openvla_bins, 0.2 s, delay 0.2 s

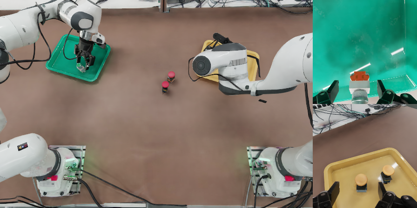R 330 -247 891, 50 -33 80, 77 60 -22, 68. L -434 -226 1038, -39 72 57, 78 59 -21, 68. Camera 936, -2 -33 -95

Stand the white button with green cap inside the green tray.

128 128 128 128 128 128 205 132 117 110 128 128 128 203
